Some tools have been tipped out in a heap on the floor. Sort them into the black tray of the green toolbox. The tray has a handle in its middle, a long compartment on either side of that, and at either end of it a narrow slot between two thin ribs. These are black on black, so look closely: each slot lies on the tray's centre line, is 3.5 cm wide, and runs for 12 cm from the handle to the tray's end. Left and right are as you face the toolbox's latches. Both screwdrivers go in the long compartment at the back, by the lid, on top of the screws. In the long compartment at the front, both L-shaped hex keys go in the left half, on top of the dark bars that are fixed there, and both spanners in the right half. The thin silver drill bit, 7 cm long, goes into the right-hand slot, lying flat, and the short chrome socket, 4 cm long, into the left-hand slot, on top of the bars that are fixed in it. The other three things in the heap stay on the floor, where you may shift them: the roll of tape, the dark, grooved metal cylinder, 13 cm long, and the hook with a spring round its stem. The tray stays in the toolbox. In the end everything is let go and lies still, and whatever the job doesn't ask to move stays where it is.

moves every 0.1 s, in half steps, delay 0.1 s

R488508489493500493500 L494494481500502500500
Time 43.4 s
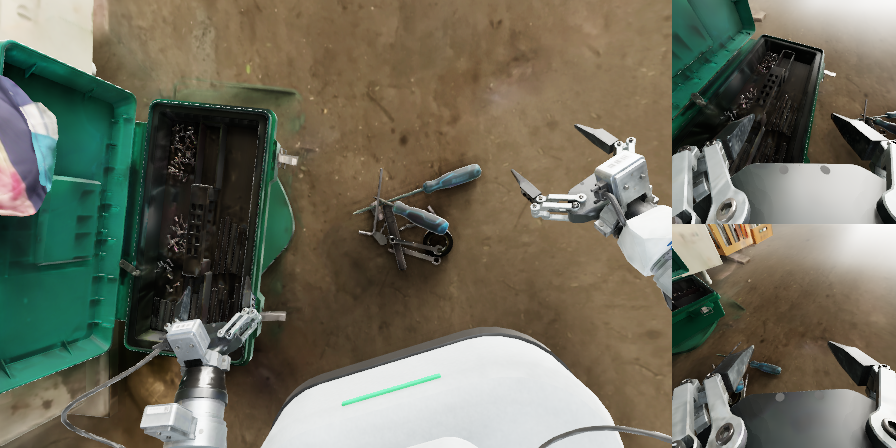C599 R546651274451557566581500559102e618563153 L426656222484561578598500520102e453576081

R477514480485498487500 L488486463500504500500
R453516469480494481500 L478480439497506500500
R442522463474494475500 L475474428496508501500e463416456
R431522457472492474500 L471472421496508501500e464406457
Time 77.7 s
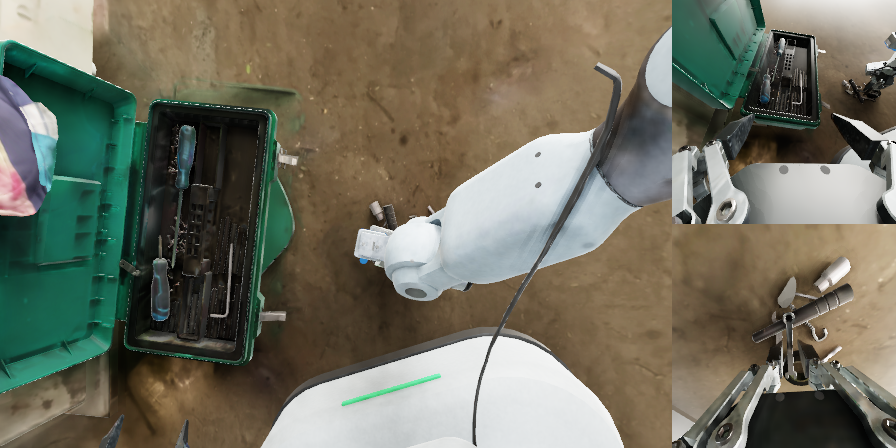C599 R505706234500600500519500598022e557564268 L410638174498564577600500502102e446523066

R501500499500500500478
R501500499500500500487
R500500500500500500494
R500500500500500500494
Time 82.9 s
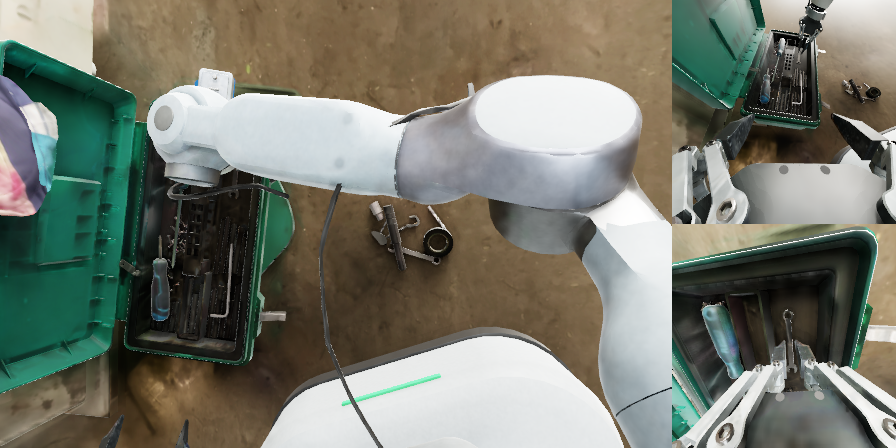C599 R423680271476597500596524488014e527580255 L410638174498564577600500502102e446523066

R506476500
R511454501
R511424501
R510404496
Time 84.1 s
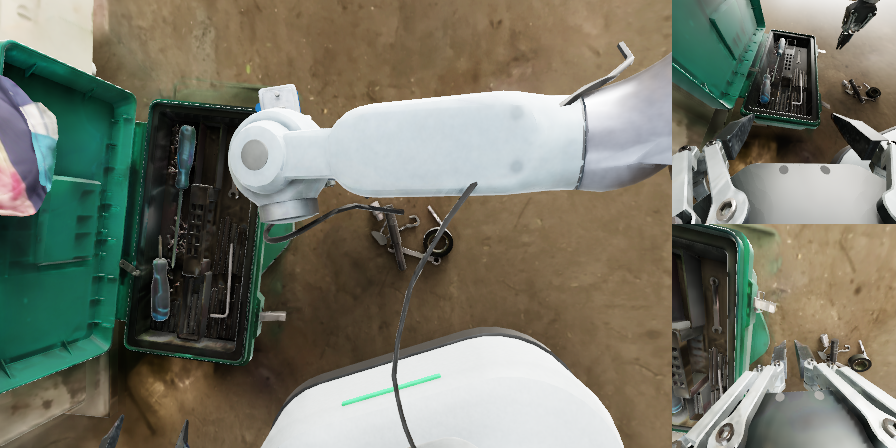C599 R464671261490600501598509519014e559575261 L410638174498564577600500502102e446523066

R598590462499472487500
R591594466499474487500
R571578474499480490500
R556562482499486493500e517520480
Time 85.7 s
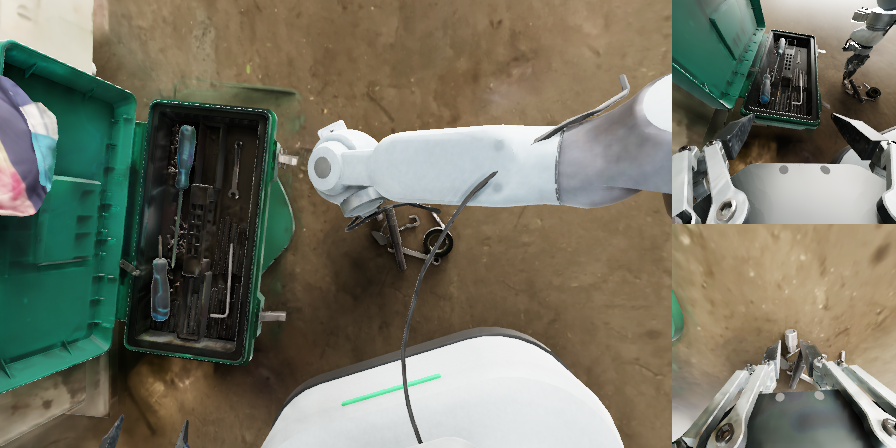C599 R486704252506599486591500543029e558581257 L410638174498564577600500502102e446523066

R504522502
R504518499
R503512497e491494505
R501504499e493492507
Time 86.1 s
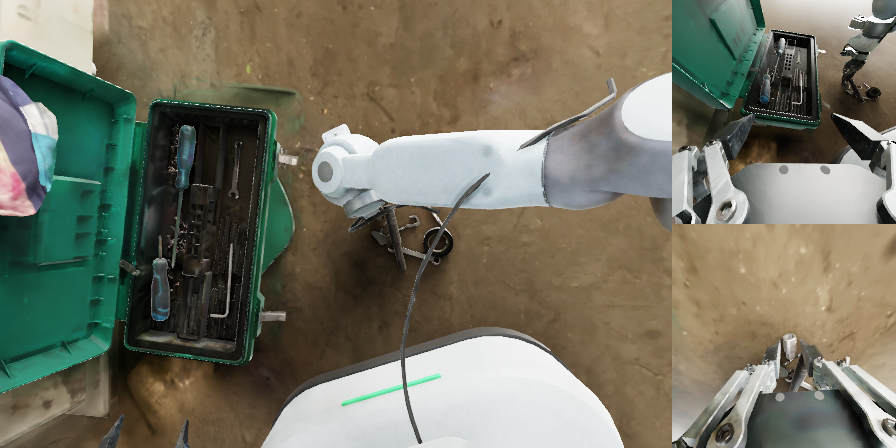C599 R487708252507599486591499542029e556581257 L410638174498564577600500502102e446523066

hold
hold
hold
hold
R499500499500500500479
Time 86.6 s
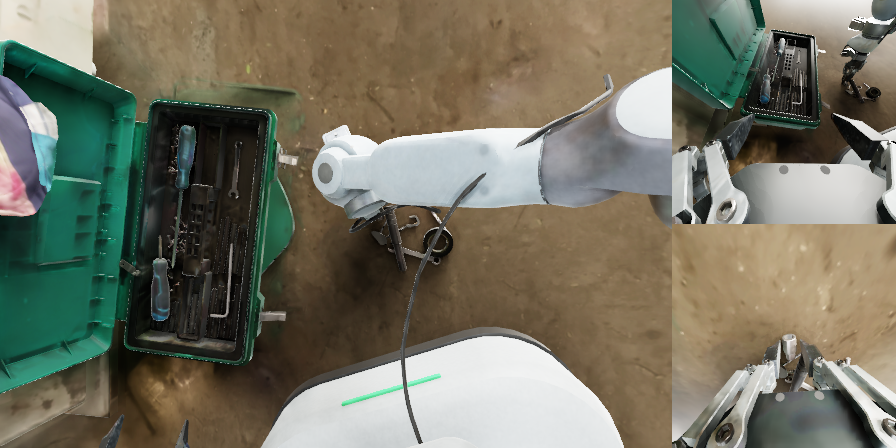C599 R487709252507599487591499542029e555581258 L410638174498564577600500502102e446523066

R499500499500500500479
R499500499500500500485
R500500500500500500490
R500500500500500500490
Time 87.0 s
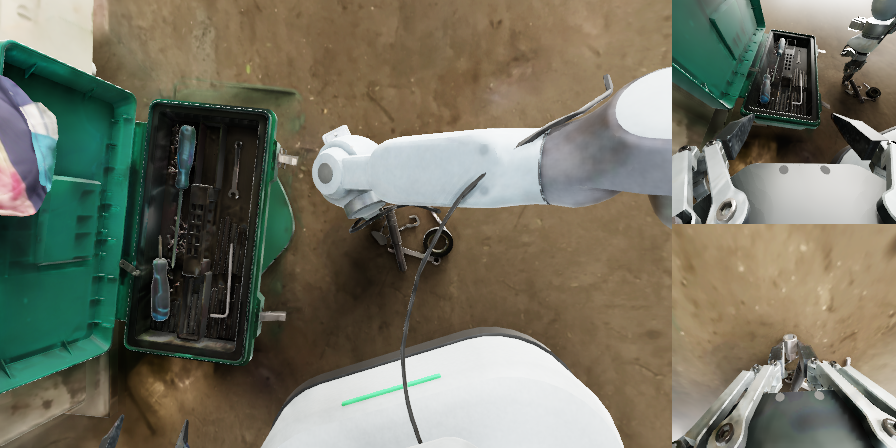C599 R487709252507599487591499542019e556580258 L410638174498564577600500502102e446523066

R500500500500498500490
R499480499
R499460499500500500490
R493442498500504503490
R489434497501508504490
R478422488504514507490
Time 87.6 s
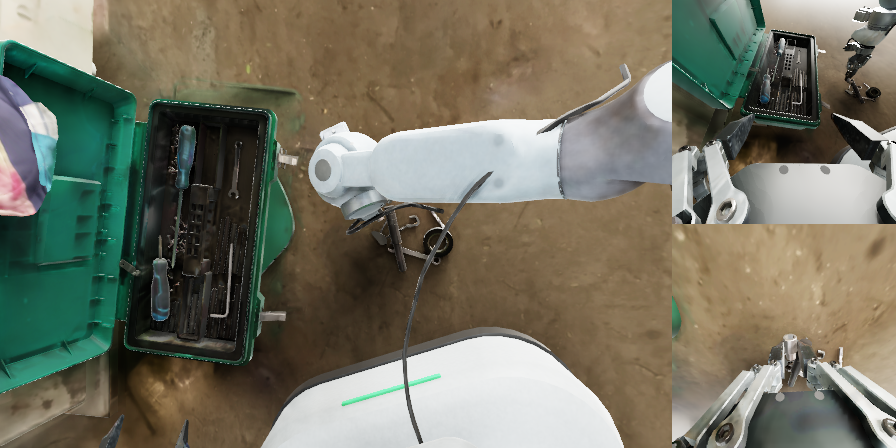C599 R487700252507599487591499541019e559578260 L410638174498564577600500502102e446523066

R469412477507520510490
R459408470505526514490
R452408465506530516490
R462428473504526513490
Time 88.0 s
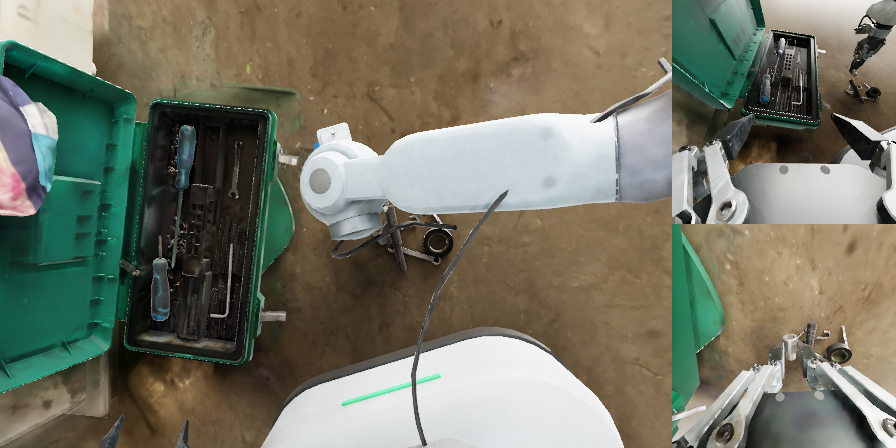C599 R482686249500599490596503527019e566574261 L410638174498564577600500502102e446523066

R470446470501518510490
R489474488501508504490
R496490493
hold
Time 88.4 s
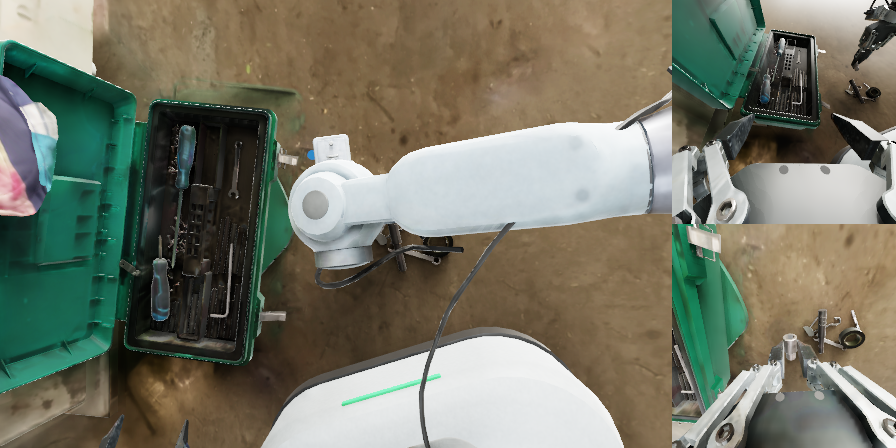C599 R476675245492599493599509513019e569574260 L410638174498564577600500502102e446523066

hold
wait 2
R479486489500502506490
R459474475499506511490
R424456455496508520490
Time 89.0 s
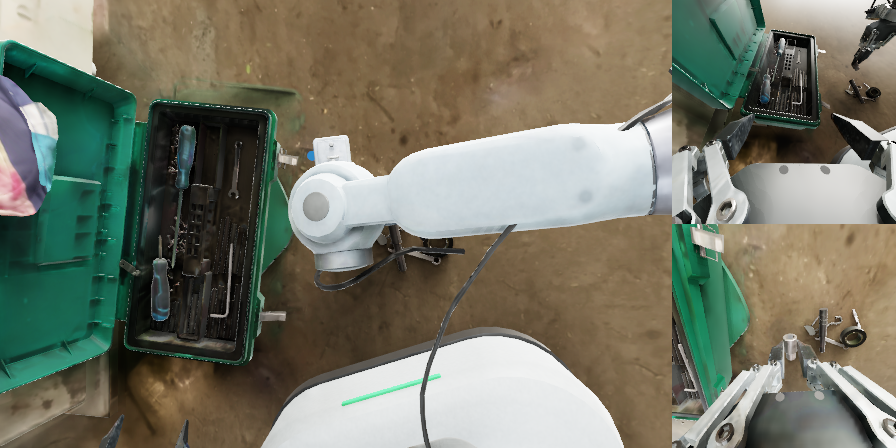C599 R474673243490599493599511511019e568574260 L410638174498564577600500502102e446523066

R404446441496508525490
R390444432496510528490
R387448429494510527490
R386456428494508527490
